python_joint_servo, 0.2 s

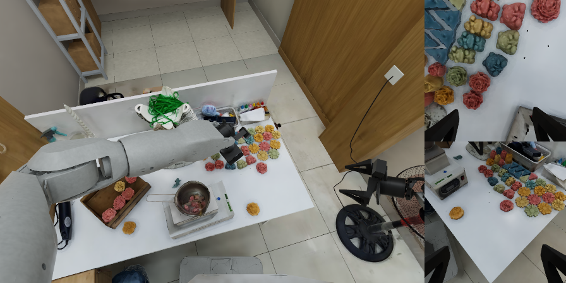R joints 31 -47 -13 101 -18 -3 60, 395 -386 295, 39 73 -56, 88 -47 1, 89. L joints 55 27 -93 -79 70 54 -10, 550 -13 169, 13 -17 -98, -81 -59 -1, 72. Torso joints -49. Base. Head 0 60. Camera 160 59 956, 50 0 -87, 0 -100 0
right.servo_j([0.536, -0.820, -0.230, 1.766, -0.313, -0.051, 1.041])
right.gripper.move(0.089)
left.servo_j([0.951, 0.463, -1.623, -1.381, 1.214, 0.944, -0.168])
left.gripper.move(0.072)
torso.move(-0.049)
base.move(0.000, 0.000, 0.000)
head.move(0.000, 1.052)

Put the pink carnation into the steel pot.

left.servo_j([0.969, 0.562, -1.622, -1.538, 1.477, 0.929, -0.423])
left.gripper.move(0.073)
base.move(0.000, 0.000, -0.001)
head.move(0.000, 1.053)
